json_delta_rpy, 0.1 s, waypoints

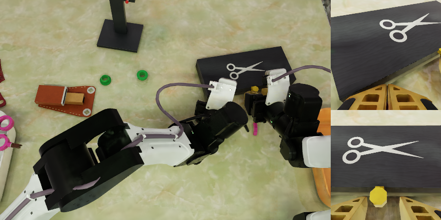R 362 -272 35, 82 16 -54, 19 -98 0, 33. L 350 -176 27, 81 -36 -45, -34 -93 13, 2. Camera 2 3 707, 42 -4 -91, -2 -100 4

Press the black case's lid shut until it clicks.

{"right": {"position": {"x": -1.1, "y": -0.2, "z": 1.1}, "rotation": {"roll": 0.2, "pitch": 0.3, "yaw": 0.5}, "grip": 0.37}, "left": {"position": {"x": -3.5, "y": 2.5, "z": 5.0}, "rotation": {"roll": 1.8, "pitch": 1.7, "yaw": -0.2}, "grip": 0.01}}
